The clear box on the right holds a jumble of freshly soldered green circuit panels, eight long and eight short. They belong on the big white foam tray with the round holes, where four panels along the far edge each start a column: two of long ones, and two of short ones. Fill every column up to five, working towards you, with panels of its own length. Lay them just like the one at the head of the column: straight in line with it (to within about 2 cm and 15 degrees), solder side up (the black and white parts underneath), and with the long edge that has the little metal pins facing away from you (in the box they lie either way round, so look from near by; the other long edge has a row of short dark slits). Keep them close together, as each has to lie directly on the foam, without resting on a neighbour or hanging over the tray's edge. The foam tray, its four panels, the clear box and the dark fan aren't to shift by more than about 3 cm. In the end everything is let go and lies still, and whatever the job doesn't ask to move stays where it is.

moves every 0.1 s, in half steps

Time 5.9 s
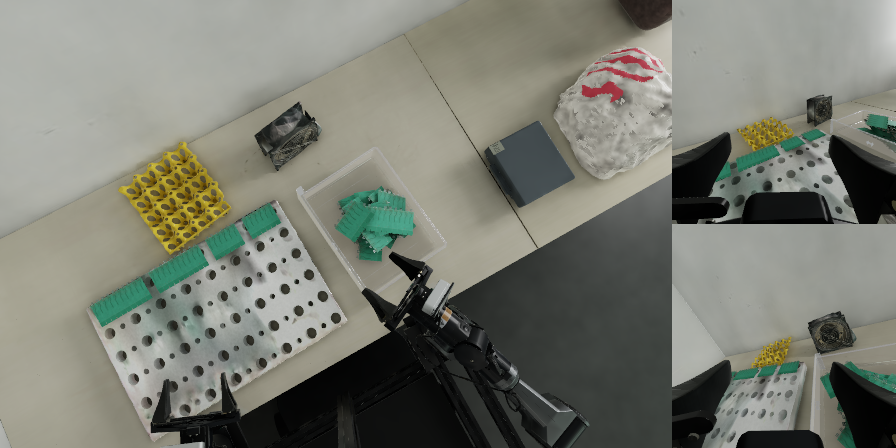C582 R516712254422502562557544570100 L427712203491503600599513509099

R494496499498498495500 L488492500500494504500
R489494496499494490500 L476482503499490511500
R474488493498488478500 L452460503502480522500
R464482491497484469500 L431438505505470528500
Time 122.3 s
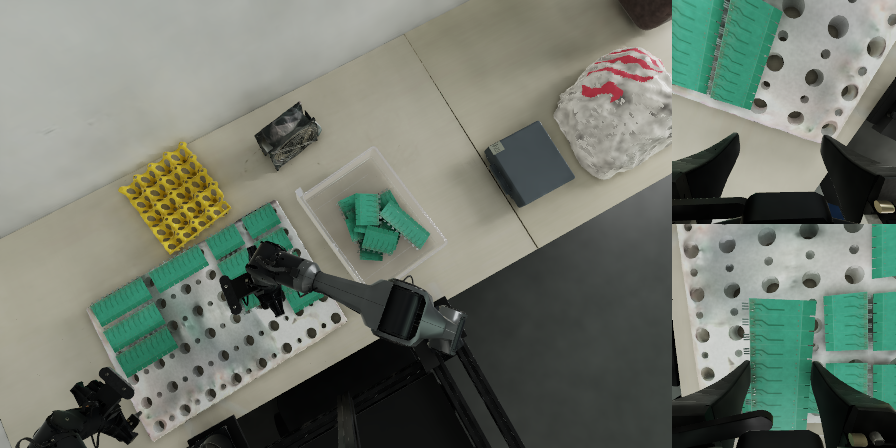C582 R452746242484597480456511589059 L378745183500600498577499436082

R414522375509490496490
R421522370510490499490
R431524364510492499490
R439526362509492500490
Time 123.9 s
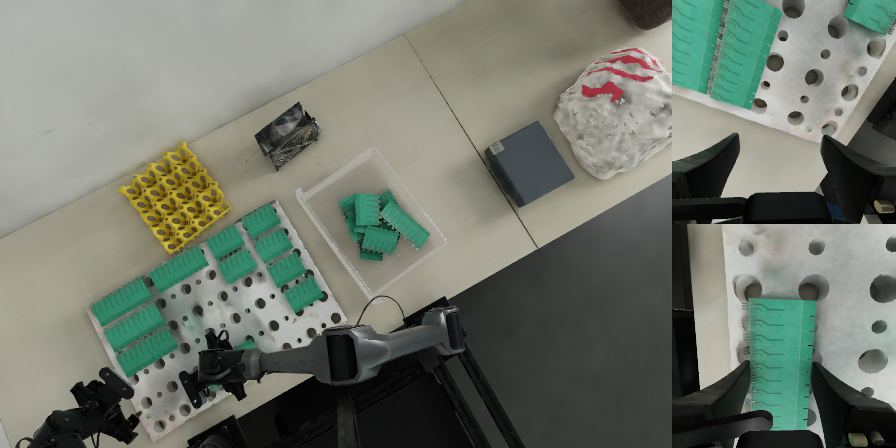C582 R432763199491599486448508585059 L378745183500600498577499436082

R492492502
R495492502
R496494500
R497496501
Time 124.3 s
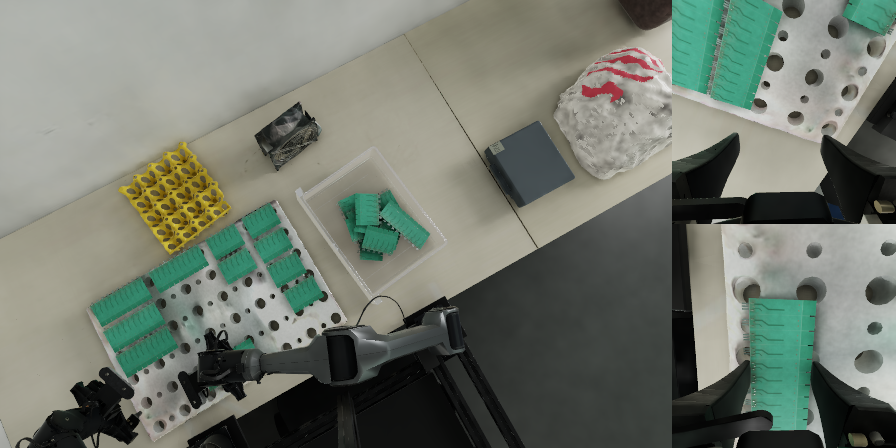C582 R432763199490599487448506585059 L378745183500600498577499436082

R497496501
R497496501
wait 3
R500502500
R498508499504500502490
R500510500
R503512499
R506512501
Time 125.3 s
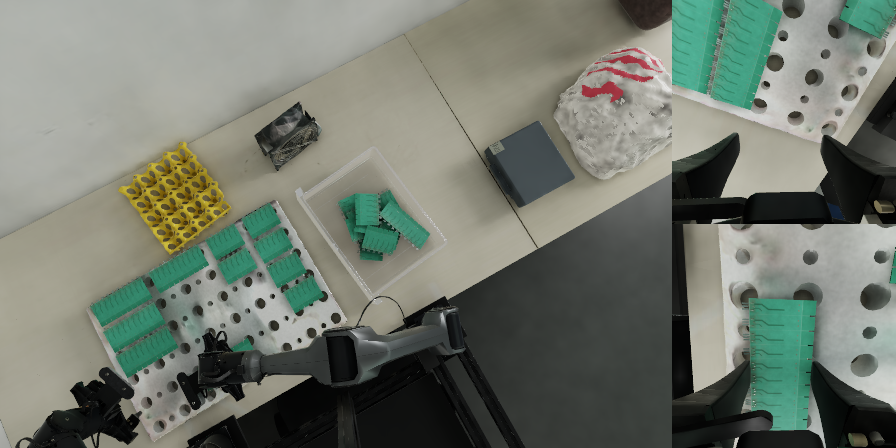C582 R430763199488599488448504585059 L378745183500600498577499436082

R506510501
R507510499502500496514
R507508499502500496510
R507508499501500498507
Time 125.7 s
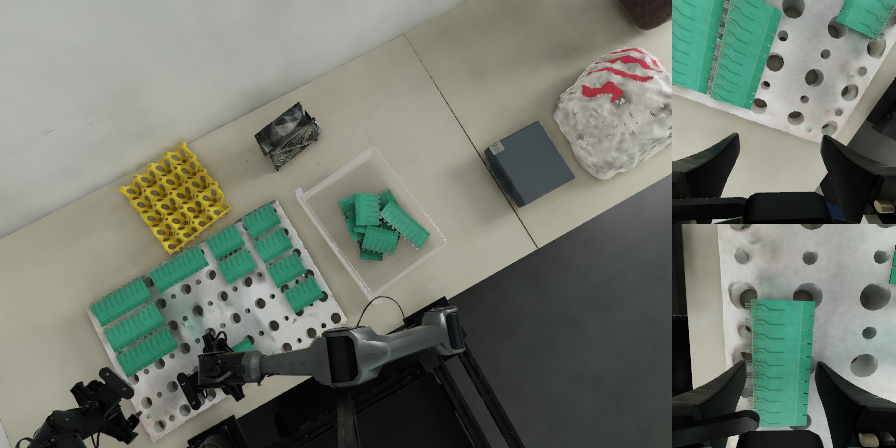C582 R430763199488599488448504585069 L378745183500600498577499436082

R506508501
R506506501
hold
R503484504
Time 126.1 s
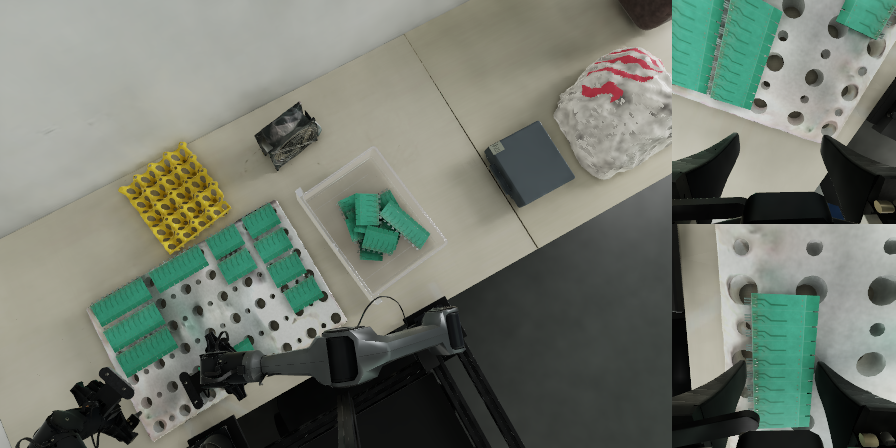C582 R431764200489599489448504585069 L378745183500600498577499436082

R504466505
R520454529502498501500 L510502510
R536450554503496499500 L519504520501504498500
R550456596509490500500 L539512537499508497500
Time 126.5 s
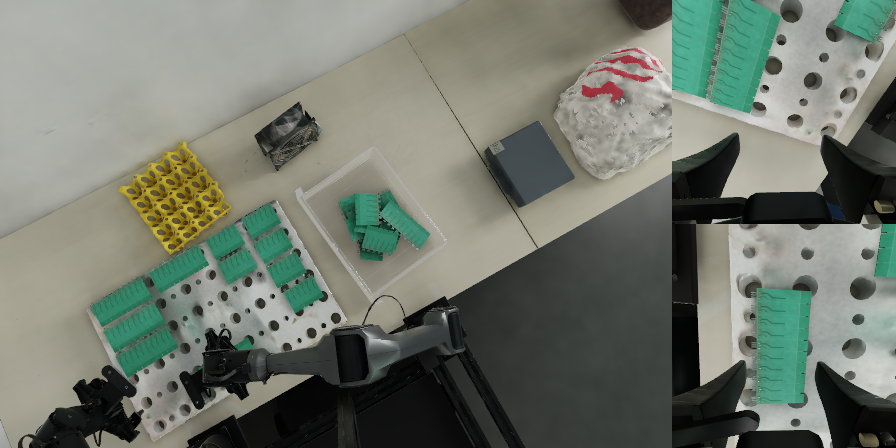C582 R434757203487599489447502584069 L379745185501600498576498435082

R554466630515486501500 L554516550499512497500
R561474646520482504510 L580522562500514496496
R563478647522480505510 L594524565502516496500
R569480641522478505515 L607526559502518496500
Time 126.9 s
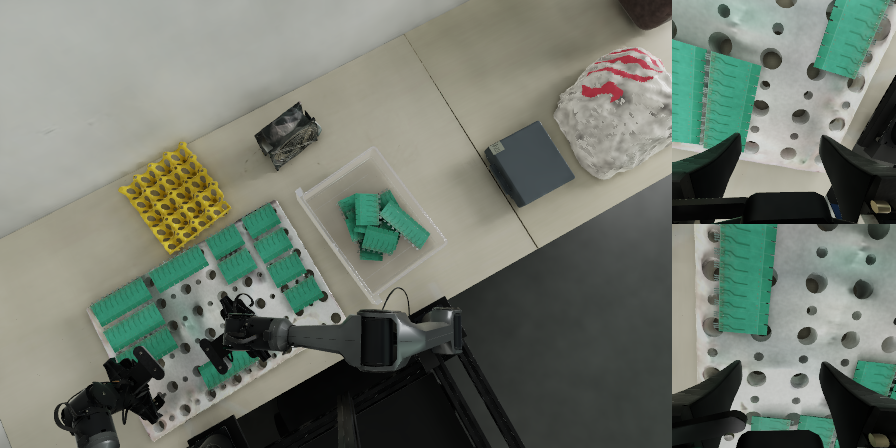C582 R445752225486599497439494579081 L393749194503600496568495427079

R576482635521476503511 L612526553501518498500
R587486628522474501516 L615524540499518497500
R595488621523474499511 L616524530499516497500
R605492612524472497505 L608522516499514497500
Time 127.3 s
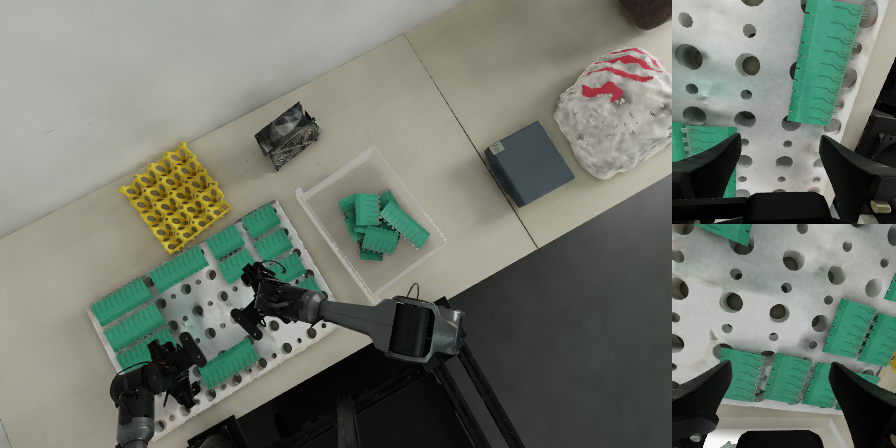C582 R460749246486599507429485569098 L412753200503600494559493419079

R611494605523472495500 L602520506499514497500
R619498595523470492500 L582516500501510498500
R624502589523470492500 L571514496501508498500
R631508577522470489500 L550510496501506498500
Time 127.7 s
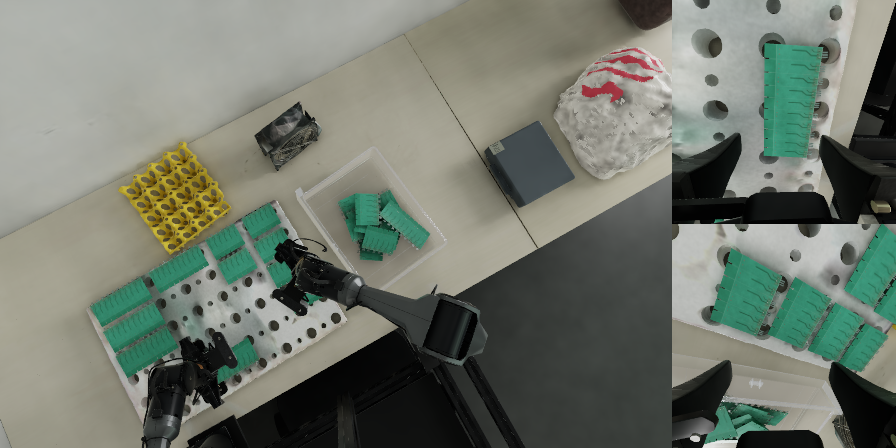C582 R481748261487598516418480554098 L425756200503600493552492415079

R635510570520470488500 L536506497
R638516556519470486500 L521504500
R640520548518468485500 L511502501
R634526535515470485500 L506500501
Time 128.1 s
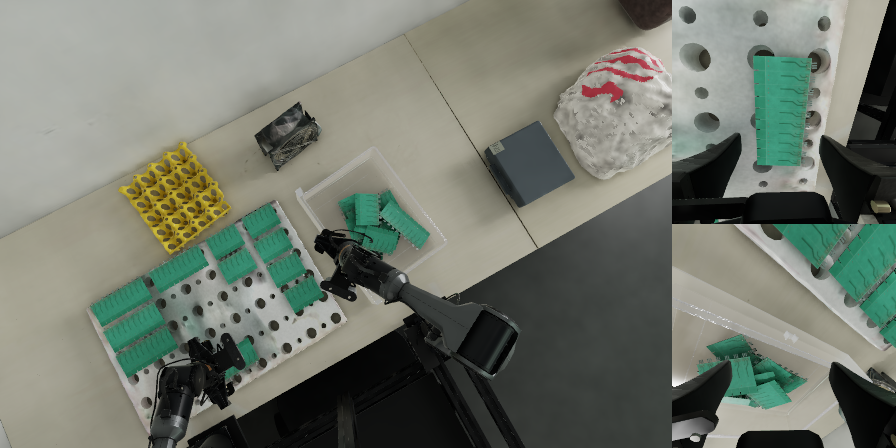C582 R504751270491597524409482538098 L428756199503600492551492414079

R624530527513472484500 L504500502
R601528519511478488500 L504500502
R585526515508482490500
R559520514506488494500
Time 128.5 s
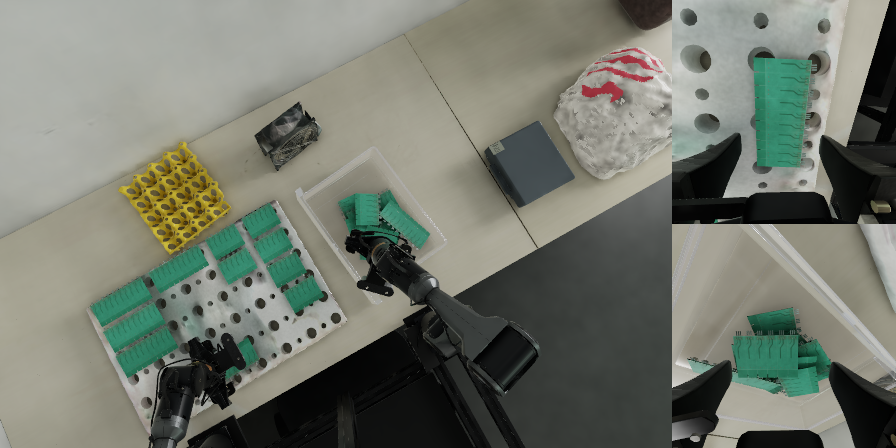C582 R521755273493596528404486526098 L428757199503600493551492415079

R539516512503492495500
R520510509
R511506504
R506506501
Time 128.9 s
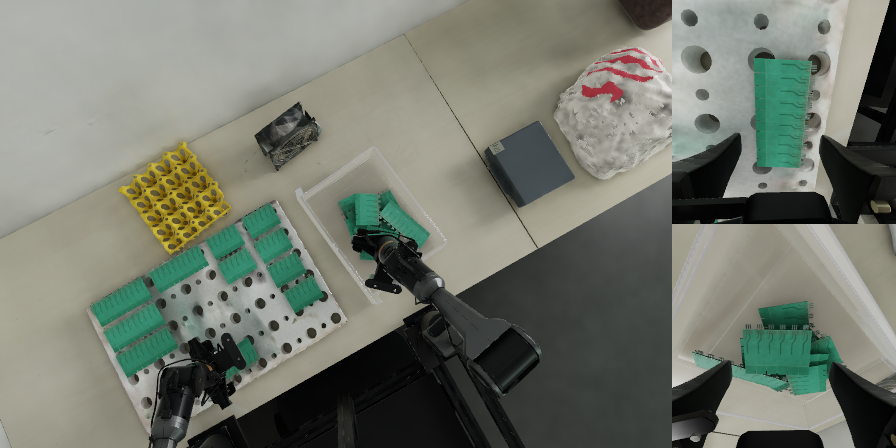C582 R523756274493595530404486523098 L428756199503600493551492415079

R507506499
R507504499
R507504499
R505504498
R505504498
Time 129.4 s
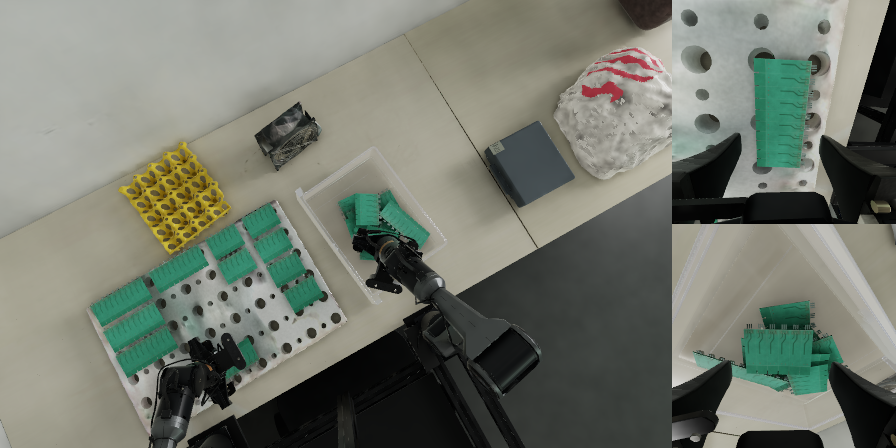C582 R524756274493595530404486523098 L428756199503600493551492415079

R503504499
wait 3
R500512500 L498516499
R500524500497500496500 L494530499
R498536504 L495540497
R494542506497500496500 L497544496
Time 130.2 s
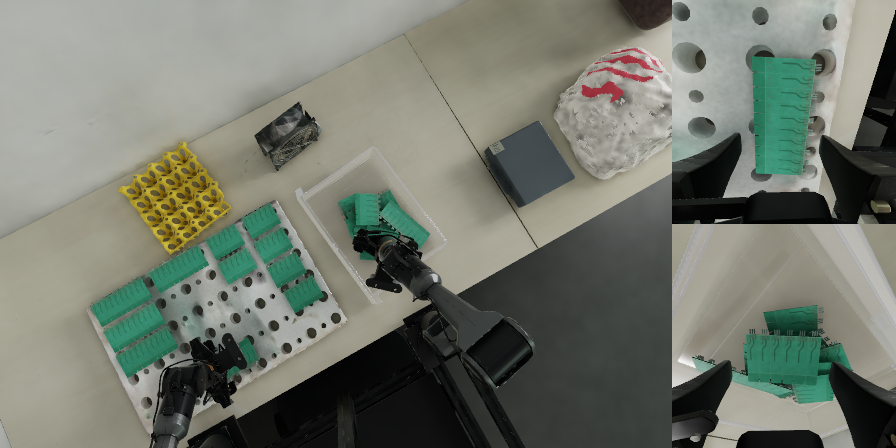C582 R525760274496596528403489523098 L428760199503600494552493415079

R493536508 L497534496
R492530510 L498524499
R494520506 L498514499
R495514504 L498508499
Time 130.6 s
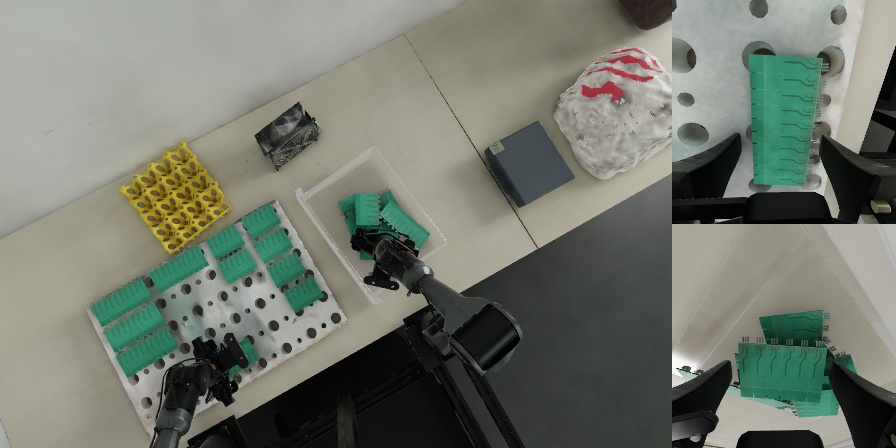C582 R524765275496596528403490522098 L428764199503600495552494415079

R497506501 L497506496
R499504502 L497506496
L497506496
hold
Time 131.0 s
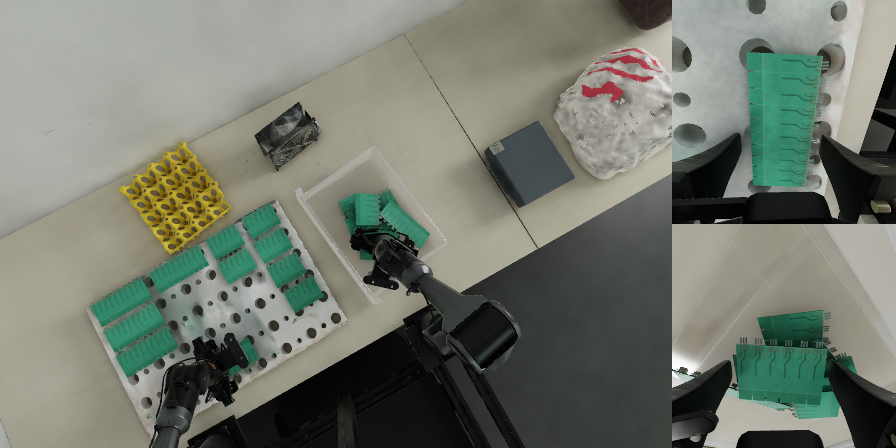C582 R524766276496596528403490522098 L428764199503600494551493414079

hold
hold
hold
R500500500500502500476 L500500500499500502473
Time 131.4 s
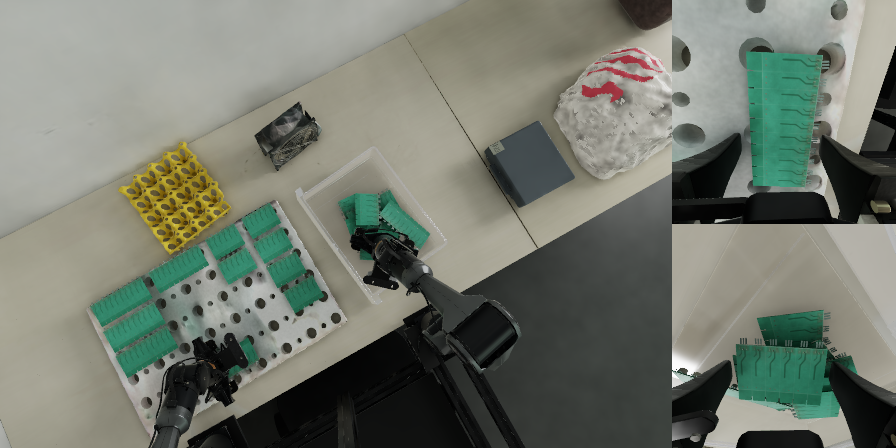C582 R524766276496596528403490523092 L428764199504600494551493414072

R500500500500500500476 L500500500499500502473
R500500500500500500488 L500500500500500500486
R498500499500500500492 L500498500500500500492
R498500499500500500492 L500498500500500500492
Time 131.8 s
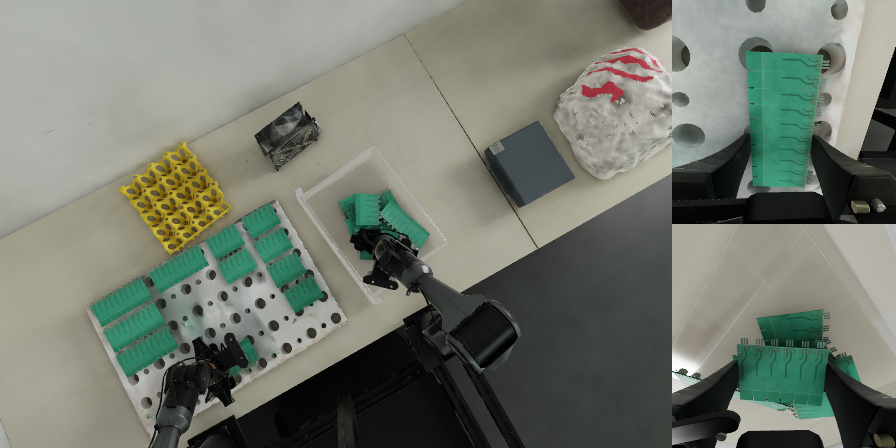C582 R524766276496596528403490523083 L428764199504600493551493414060

R500500500500500500492 L500500500500500500492
R499488497 L499488502
R499478497 L498478504
R490448497501500498460 L489460503500490500490
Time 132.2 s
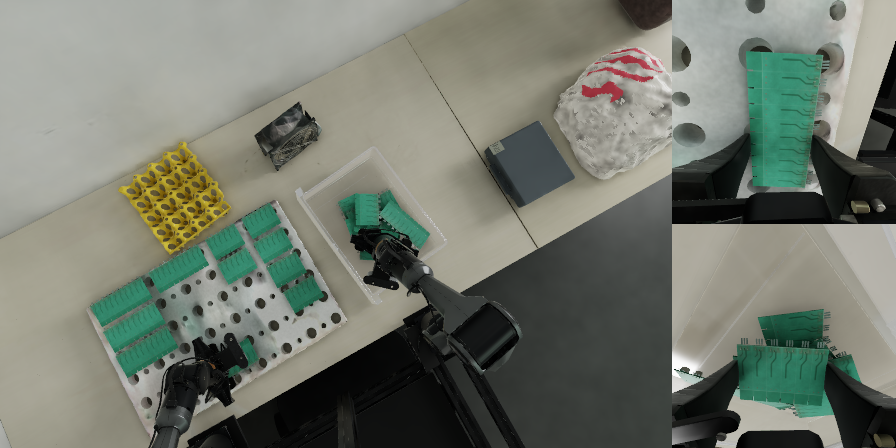C582 R524764276497596528403490523083 L428763199504600493552492415060

R479422497 L481444501501482503490
R444408499499524511490 L471452502501452503490
R417410498494548519490 L465468501500426504490
R398430494490574526490 L462482502500408504490
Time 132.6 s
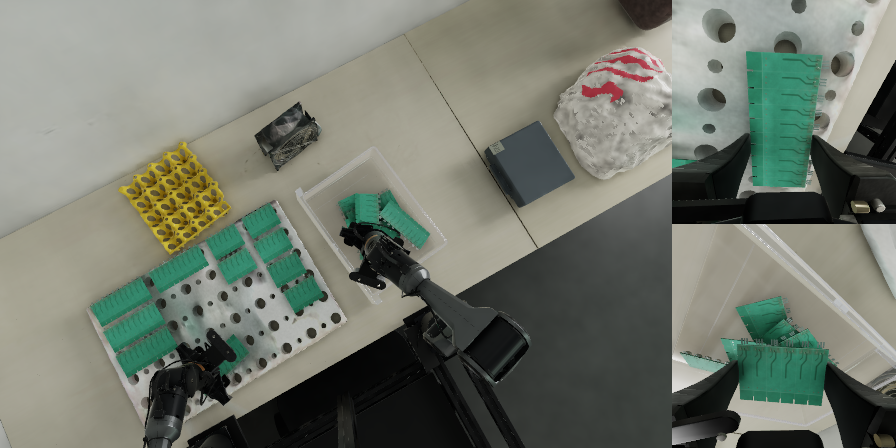C582 R515752276496596528408486537083 L424758199504600494574493433060

R390450492488588530490 L461486504502404505490
R390472485485594531490 L461488504502402505490
R390482480484596530490 L461488504503402506490
R389488473484596530490 L461490504503402506490
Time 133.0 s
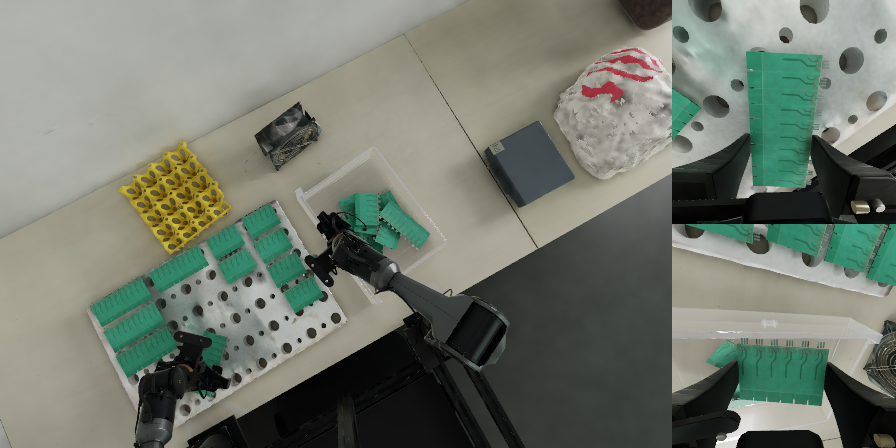C582 R499748275495597525436477573083 L419757199504600495597495476060

R389492469483596527490 L460492503504402505490
R390498463484598525490 L460492503504402505490
R392502456484598525490 L461492501504402505490
R393506450482598524490 L461494501504402505490
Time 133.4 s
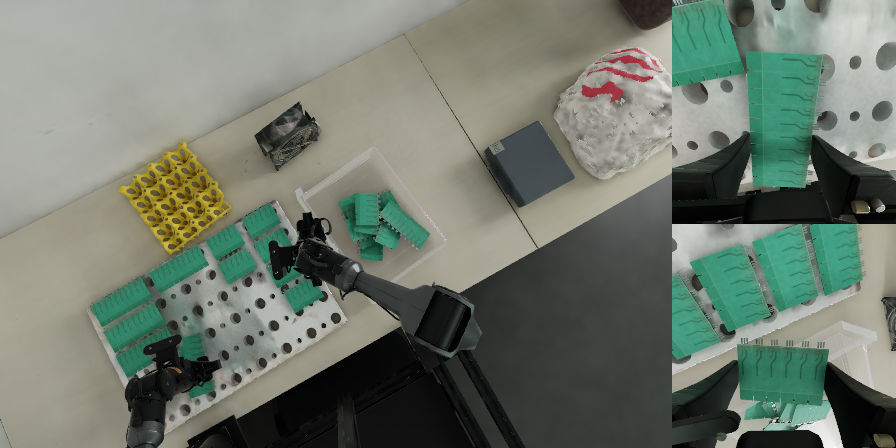C582 R479749270494598520493479598083 L413757198504600496592498538060

R394508444482596524490 L459494500506402506490
R394510435483596523490 L460494498506402506490
R395514429482596520490 L461496497506402506490
R399518422482596520490 L461496492505402503490
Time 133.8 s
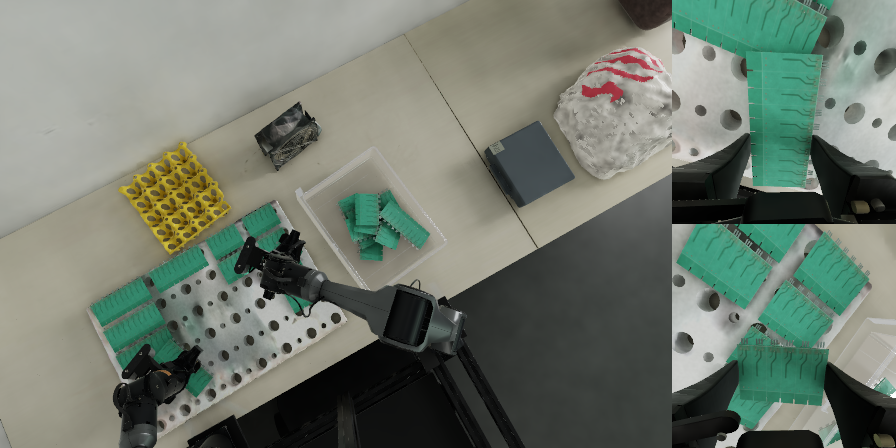C582 R462753260493598516547489588083 L407757197503600499558499582059

R403520415480596519490 L461496492505402503490
R416522417484584516490 L460496489507402504490
R426520423486574513490 L460498489507402504490
R442526443491546509490 L461498488507402504490
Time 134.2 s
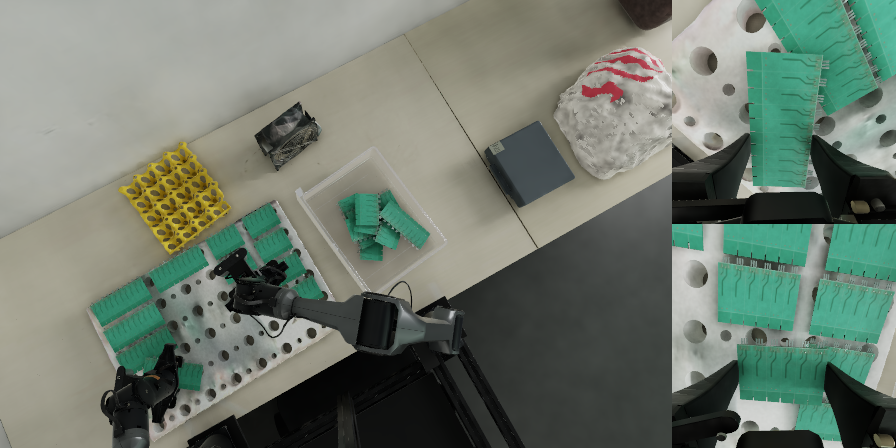C582 R448759248492599513581499558083 L401758195502600501505499600059

R453530461493526505490 L461498488507402504490
R469522478496510503490 L464500487508412502490
R479512488 L466502488506422501490
R488498493 L469514490505446503490
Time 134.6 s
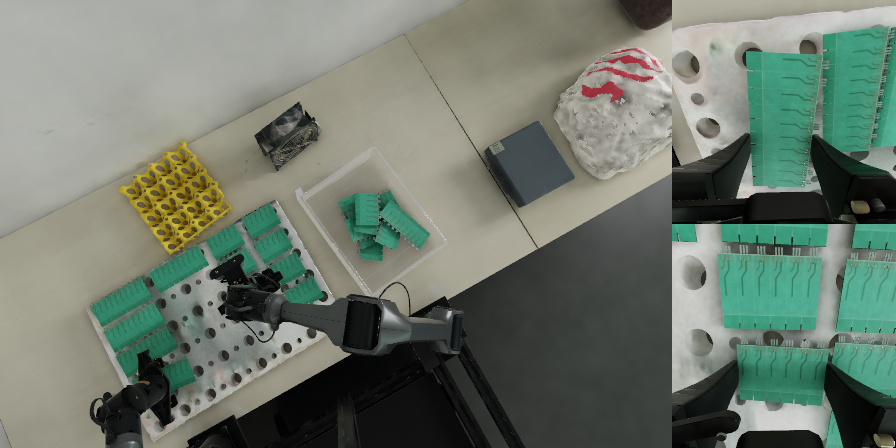C582 R445764245494599512585499552083 L396758193499600504458496591059

R489490494 L473528494504468502490
R489490494 L481528497502484501490
R489490494 L488522500
R489490494 L492510502
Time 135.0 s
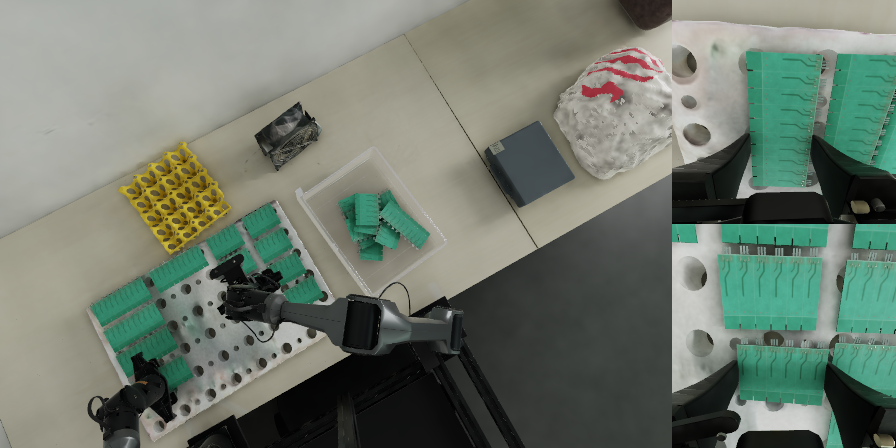C582 R445764245494599512586499552083 L394762193499600504449496586059

R489490494 L495504502
R492492493
R496494495
R498496495
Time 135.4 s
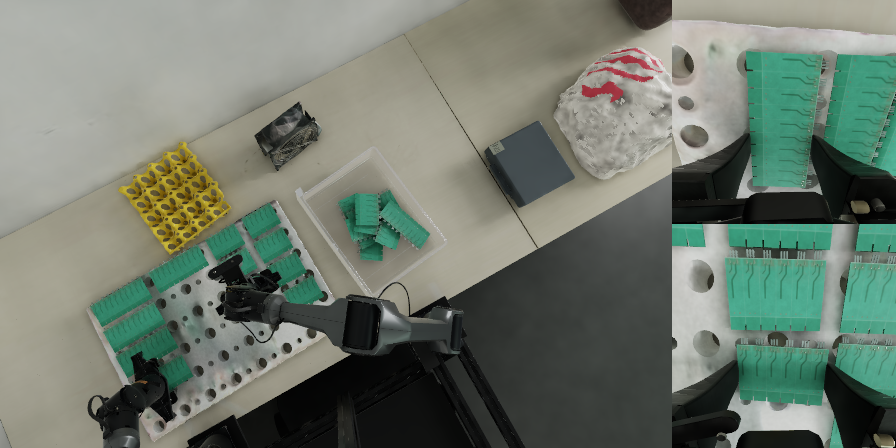C582 R444764245493599512586500552083 L393763193498600504449495586059

R499496497
R498496499
hold
hold
hold
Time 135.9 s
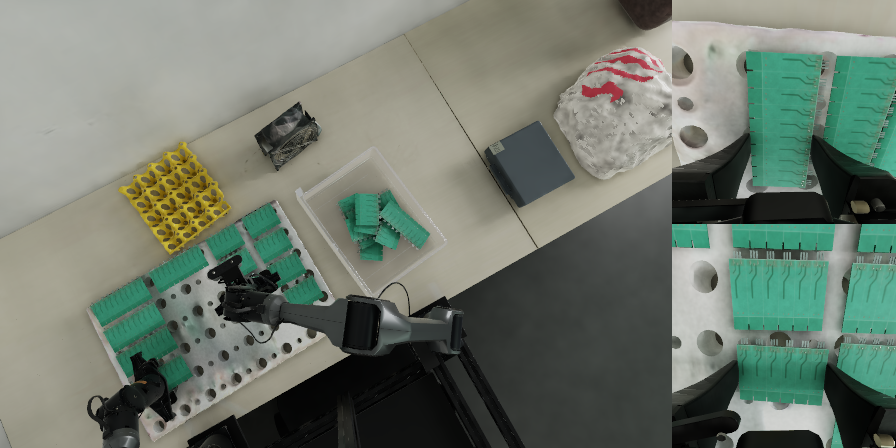C582 R443763245492599512586501552083 L393763193498600505448495586059

hold
R499502502 L497504505
R498506504 L495506509499502502490
R498506504 L495504509
R498506504 L495500509
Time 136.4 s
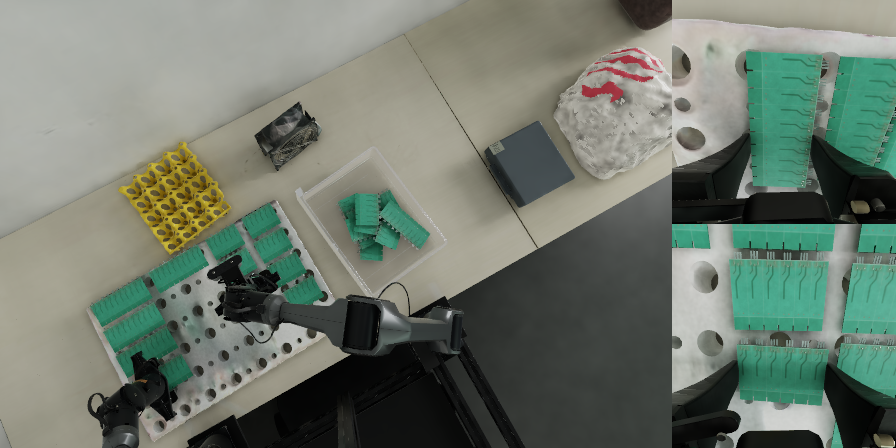C582 R443763245492599512586501552083 L393764193499600504448496585059

R499506502 L496498507
R501506503 L496496507
R501506503498498499514 L496496507502502501514
R501506503498498499510 L497496505502502501507
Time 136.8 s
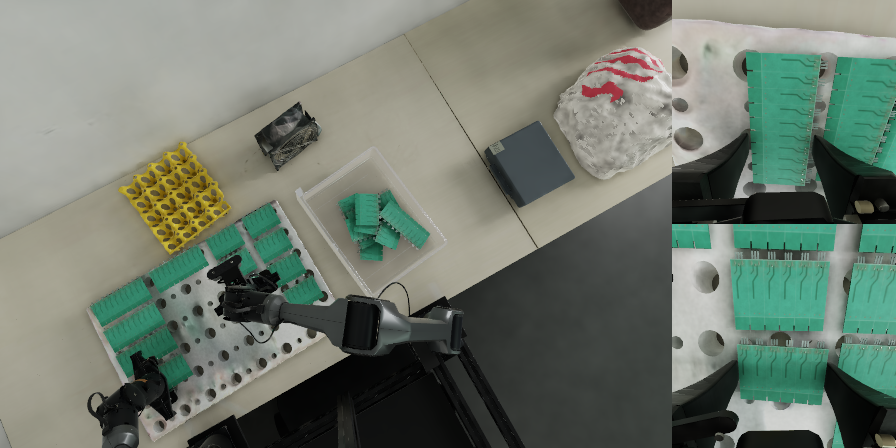C582 R443763244492599511586501552088 L393764193498600504448495585066

R502506501500498500507 L498498504
R501504503
R501502503
R501504503
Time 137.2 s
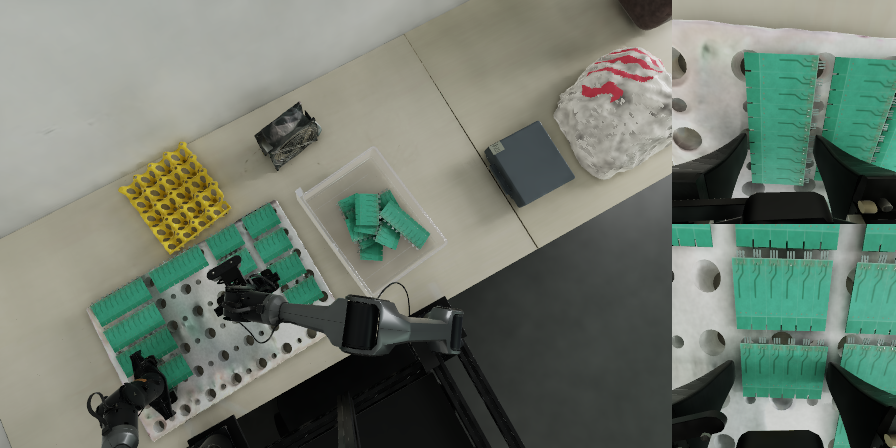C582 R443764244492599511585502552092 L392764193498600504448495585066

R504504502
R504486505 L500486500
R508470507 L499470502
R526454528498510499500 L495458497499516502500
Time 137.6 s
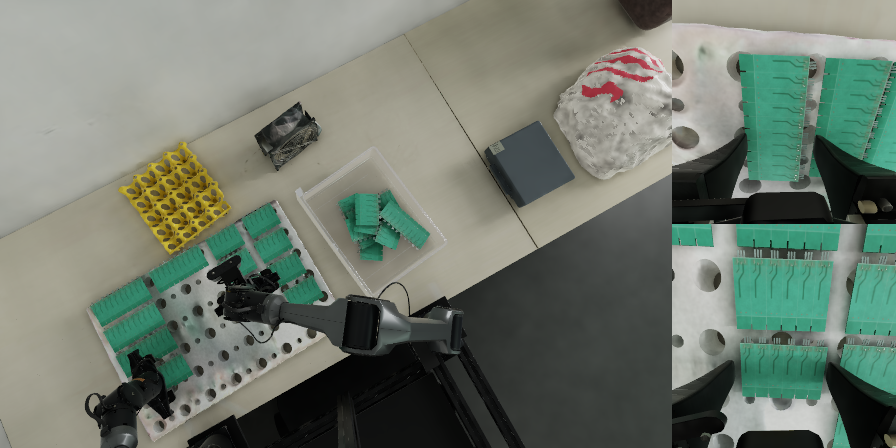C582 R443763245492599511585501552092 L391761195497600506449494586066

R542438548497520501500 L493452492497530501500
R564446579492546502500 L490460485495558502500
R579462596486566501500 L485470482492578502500
R592478603483584502500 L485476482492592502505
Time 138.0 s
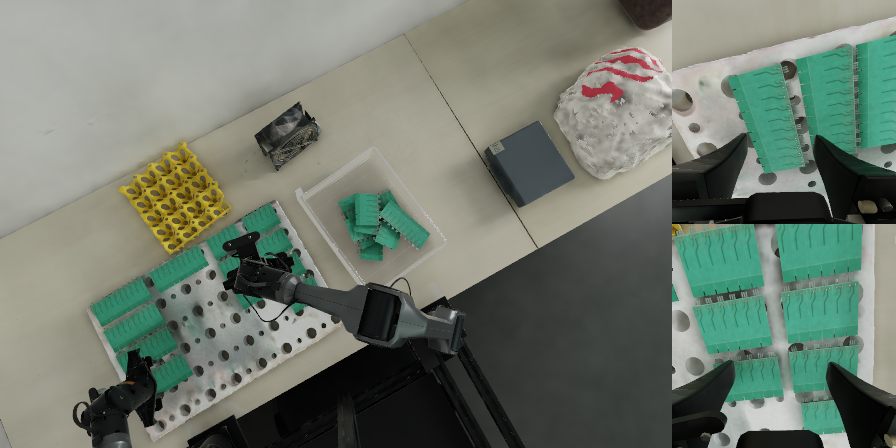C582 R452756258493599509595504530092 L389756194498600504480495598067

R597484601482590504500 L484478484492596502505
R599486593482592504505 L484480484494598503509
R600486587481594506505 L485482482494598503506
R604486580483596506505 L485482482494598503509
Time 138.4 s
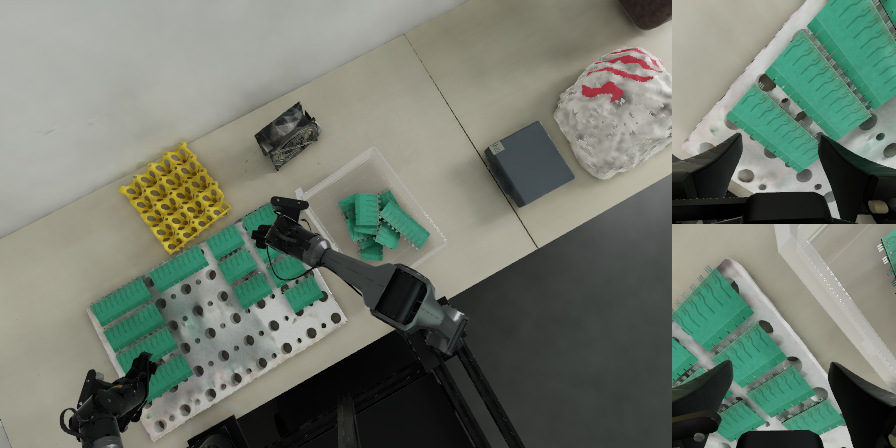C582 R470755275495600503597505478097 L386753192498600503535498594078

R608486573483598506500 L485480482495596502506
R610488565483598506500 L485480482495596502500
R610488561484600507500 L486482481495598502500
R612492553484600507500 L486482481495598502500
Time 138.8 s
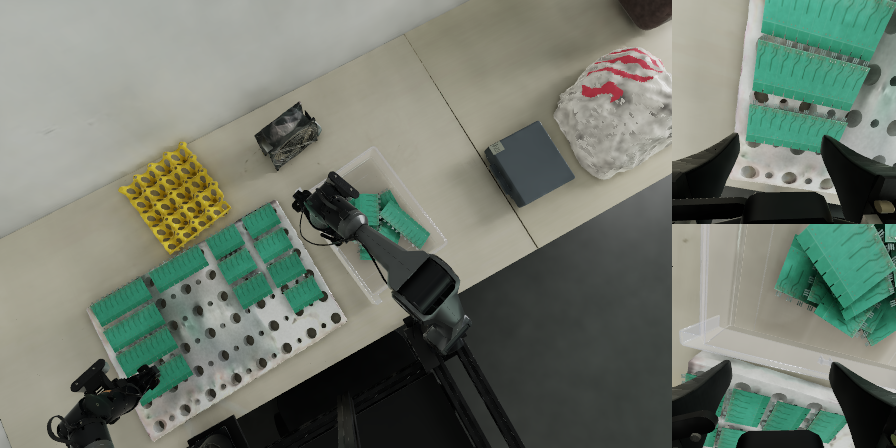C582 R489754287493600497571503429098 L384751190499600501580500561082

R615494548484602509500 L486482481493598501500
R609496539484596507500 L487482479494596499500
R602498531486588508500 L488484480494596499500
R585502524489572508500 L489486478495598497500
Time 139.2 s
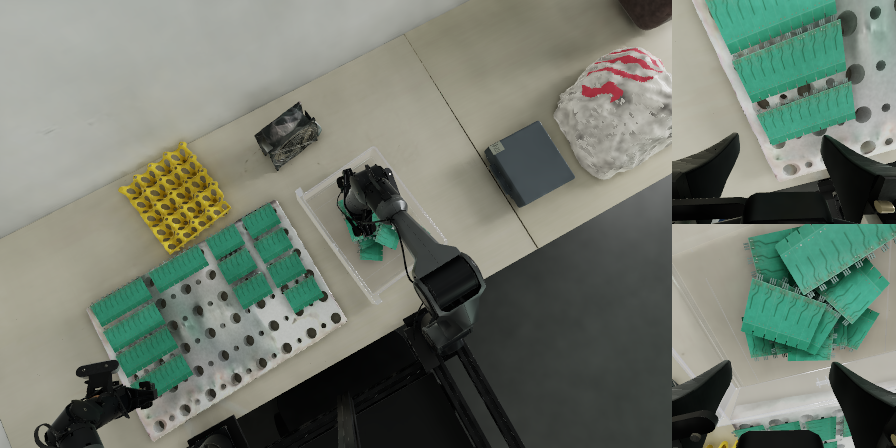C582 R508754293488599494525497403098 L381748188498600500600501509082

R572504519492558507500 L489486478495598497500
R551506515495538504500 L490488476495590497500
R535506510498524504500 L494490478495584497500
R518502505499512502500 L495492479496570495500
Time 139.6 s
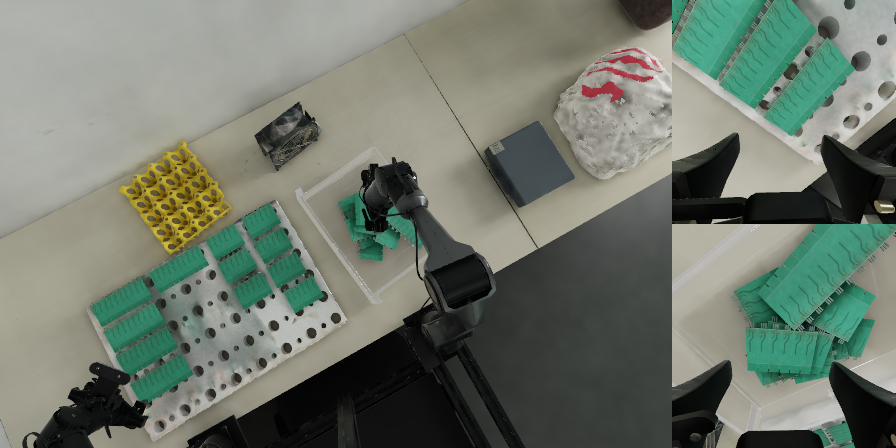C582 R516756296485599495506495400098 L378746186498600500591501459082

R506498501499506502500 L496492482496558495500
R501496498 L499496486496542495500
R499496497 L502498488496530495500
R499496497 L504500489497516496500
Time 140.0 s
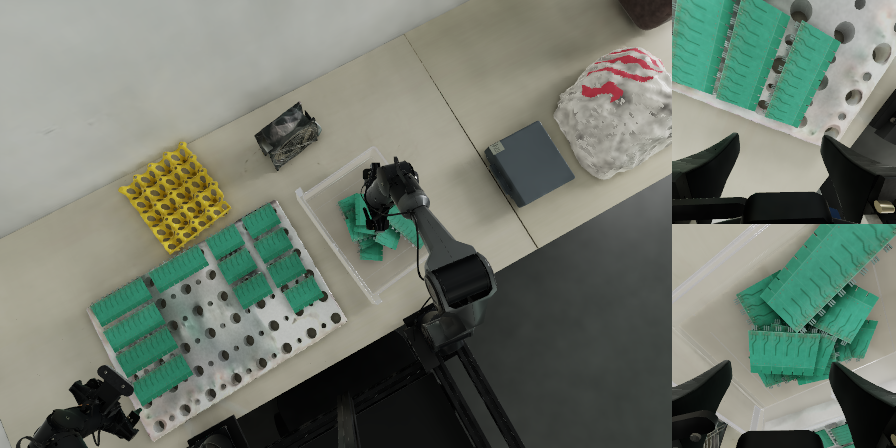C582 R517756297485599495505496400098 L377745185499600500578501438082

R499496497 L506500489497506496500
R501496498 L505500491
L505500491
L507500492
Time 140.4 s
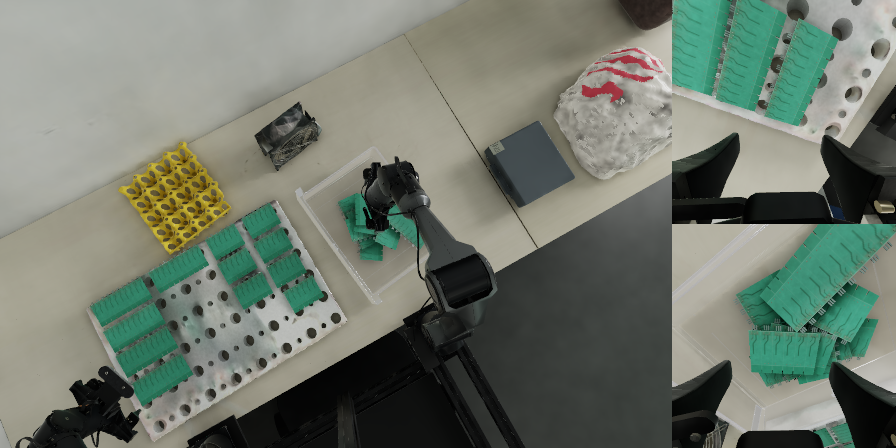C582 R517756297484599495504496400098 L377745184499600500577501436082

L507500492
L506500494
L503500495
hold
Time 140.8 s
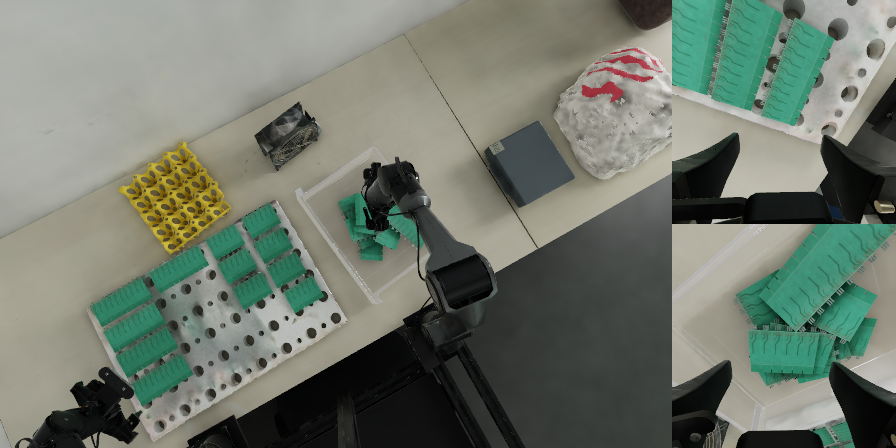C582 R517756297484599495503496400098 L378745184500600499577499437082

hold
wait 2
R500510500499502497500
R500518500499502493500
R498534499499502490500
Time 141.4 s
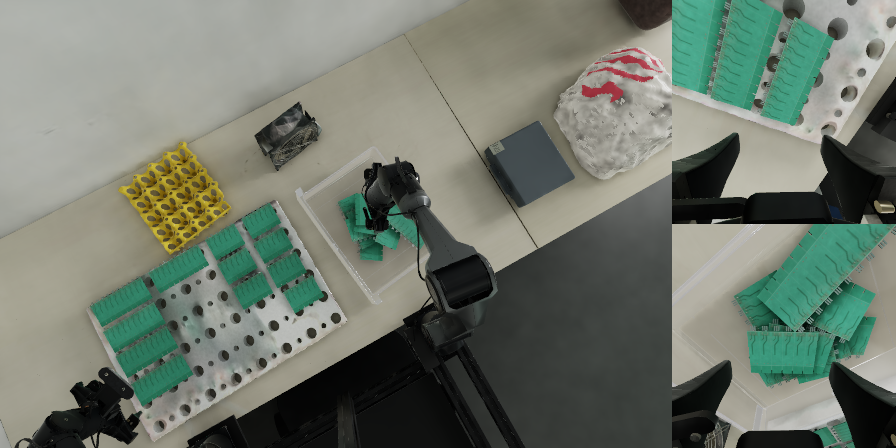C582 R517756296485599495501495400098 L378745184501600499577499437082

R498548499499500490500
R496550498500496491500
R497544501501496494500
R496532503500496496500
